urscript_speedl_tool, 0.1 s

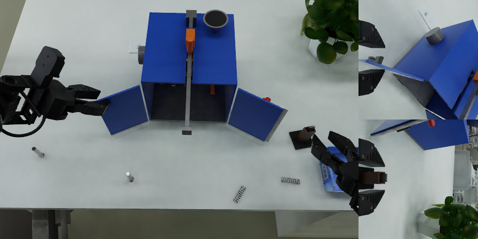R 384 754 330, -17 46 87, 98 1 19, 42. L -218 670 408, 47 76 45, 69 0 -73, 39. Camera 871, -1 89 46, 100 1 0

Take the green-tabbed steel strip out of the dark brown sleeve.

speedl(in_tool([-0.001, 0.003, 0.004, 0.00, 0.00, 0.00]), a=5) # right
rq_move(155) # right
speedl(in_tool([0.000, 0.000, 0.000, 0.00, 0.00, 0.00]), a=5) # left
rq_move(160) # left
